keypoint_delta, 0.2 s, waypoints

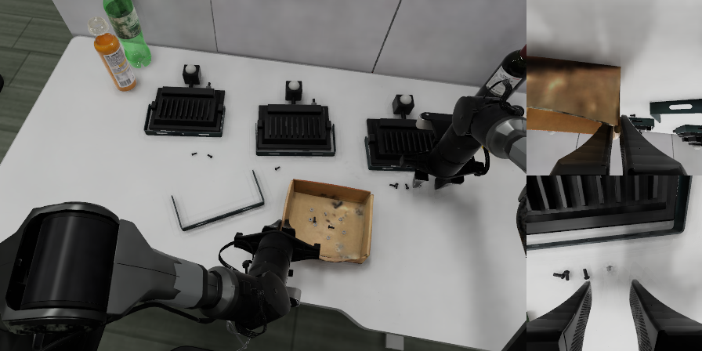R 332 665 326, 2 100 -1, 99 -2 -15, 36. L 36 655 225, 18 68 71, -98 8 17, 6. Camera 705, 0 89 45, 100 0 0

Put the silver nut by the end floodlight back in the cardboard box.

R503496502492499504501500502 L499501499505498500496499502
